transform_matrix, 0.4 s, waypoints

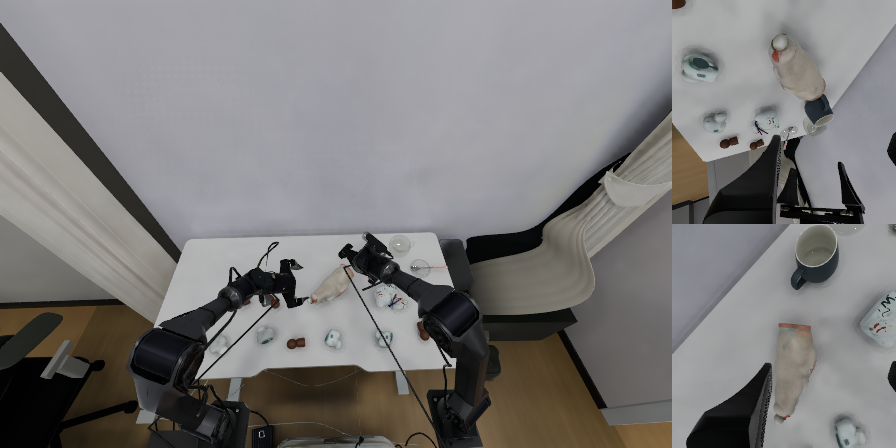R 420 -94 245, 45 0 -89, -60 -74 -31, 100. L 354 100 256, 38 -49 -78, 92 19 34, 91. Camera -54 11 1057, 63 -3 -78, -5 -100 1
right matrix: 0.657 -0.604 0.452 0.420 -0.677 -0.736 0.001 -0.094 0.331 -0.307 -0.892 0.245; gripper: 0.100
left matrix: 0.020 0.923 0.384 0.354 0.852 0.185 -0.490 0.100 -0.523 0.337 -0.783 0.256; gripper: 0.091

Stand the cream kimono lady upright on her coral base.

right matrix: 0.610 -0.673 0.418 0.432 -0.743 -0.669 0.007 -0.028 0.275 -0.315 -0.908 0.137
left matrix: -0.495 0.800 0.338 0.380 0.702 0.598 -0.387 0.074 -0.512 0.046 -0.858 0.133; gripper: 0.090
